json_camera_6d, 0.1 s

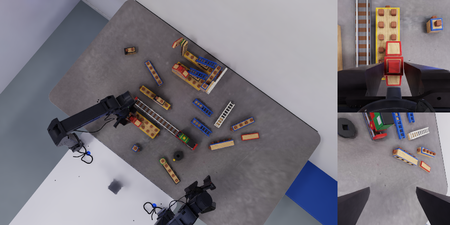R 163 324 1311, 34 -45 82, 69 -48 -55, 76. L -192 32 1415, 28 34 90, -62 78 -10, 31. Camera 1526, -1 -13 -99
{"right": {"position": [0.163, 0.324, 1.311], "rotation": [-0.639, -0.755, -0.147, 0.689, -0.476, -0.547], "gripper": 0.076}, "left": {"position": [-0.192, 0.032, 1.415], "rotation": [0.733, 0.527, -0.431, -0.618, 0.780, -0.098], "gripper": 0.031}}

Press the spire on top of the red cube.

{"right": {"position": [0.163, 0.324, 1.311], "rotation": [-0.639, -0.755, -0.148, 0.689, -0.476, -0.546], "gripper": 0.076}, "left": {"position": [-0.193, 0.032, 1.417], "rotation": [0.743, 0.521, -0.420, -0.612, 0.783, -0.110], "gripper": 0.000}}
